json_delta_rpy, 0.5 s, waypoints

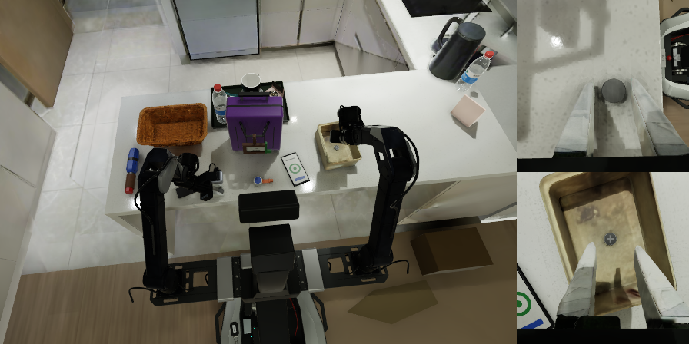R 465 -343 117, 53 -16 -83, -21 -98 6, 34. L 334 159 12, 1 -65 -76, -100 -2 -1, 32. Camera -141 27 1065, 46 -3 -89, -10 -100 -2

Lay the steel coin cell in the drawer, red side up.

{"right": {"position": {"x": -0.1, "y": 0.0, "z": 0.0}, "rotation": {"roll": 0.1, "pitch": 0.5, "yaw": -0.2}, "grip": 0.36}, "left": {"position": {"x": 0.5, "y": -0.1, "z": 0.0}, "rotation": {"roll": -0.3, "pitch": 0.0, "yaw": -0.2}, "grip": 0.20}}
